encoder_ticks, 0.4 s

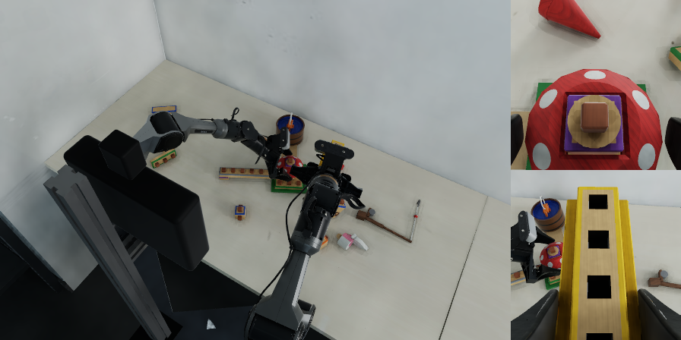R joints 8 54 -69 8 59 -1, 255 -230 371, 74 22 -64, 19 -97 -12, 52. L joints -29 126 -87 -52 27 74, 439 -37 76, 34 -59 -73, -88 -48 -2, 98. Camera -346 -411 1176, 51 33 -79, 53 -85 -1
2144,2658,1262,2143,2722,2036,52,1722,3482,1056,1460,2355,2887,98

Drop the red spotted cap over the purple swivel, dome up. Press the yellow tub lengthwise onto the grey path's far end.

2156,2664,1291,2137,2631,2110,11,1733,3445,1087,1469,2366,2881,98
